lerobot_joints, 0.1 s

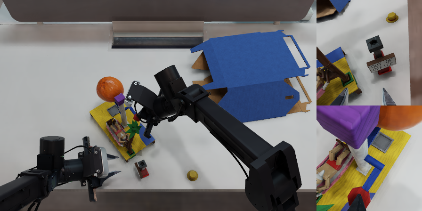R joints 34 129 113 -38 -24 -32, 437 72 115, 19 63 -75, 96 -29 0, 0. L joints -5 87 33 5 55 63, 296 138 80, 29 -84 -45, -95 -19 -26, 37. Camera -3 10 867, 53 1 -85, 1 -100 -1
{"right_j1.pos": 33.9, "right_j2.pos": 129.1, "right_j3.pos": 112.8, "right_j4.pos": -38.2, "right_j5.pos": -23.9, "right_j6.pos": -32.2, "right_grip.pos": 0, "left_j1.pos": -5.2, "left_j2.pos": 87.3, "left_j3.pos": 32.6, "left_j4.pos": 5.4, "left_j5.pos": 54.7, "left_j6.pos": 63.2, "left_grip.pos": 42}

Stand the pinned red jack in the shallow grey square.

{"right_j1.pos": 33.9, "right_j2.pos": 129.4, "right_j3.pos": 113.1, "right_j4.pos": -38.8, "right_j5.pos": -23.3, "right_j6.pos": -32.2, "right_grip.pos": 0, "left_j1.pos": -5.8, "left_j2.pos": 89.1, "left_j3.pos": 24.5, "left_j4.pos": 28.4, "left_j5.pos": 58.3, "left_j6.pos": 44.7, "left_grip.pos": 43}
